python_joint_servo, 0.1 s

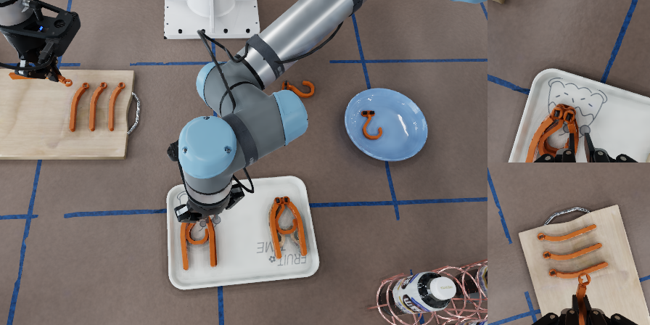R joints 33 -88 124 -86 111 -6, 324 -341 127, 0 0 -100, 94 -34 0, 10. L joints -39 -163 -39 -108 -116 99, 624 -21 51, 0 0 -100, -33 94 0, 17. Camera 857 -12 814, -41 8 -91, 7 100 6
right.servo_j([0.573, -1.542, 2.172, -1.499, 1.936, -0.107])
right.gripper.move(0.010)
left.servo_j([-0.680, -2.845, -0.684, -1.887, -2.024, 1.725])
left.gripper.move(0.017)

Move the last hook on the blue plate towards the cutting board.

right.servo_j([0.573, -1.542, 2.171, -1.499, 1.936, -0.106])
right.gripper.move(0.000)
left.servo_j([-0.693, -2.586, -1.121, -1.704, -2.034, 1.918])
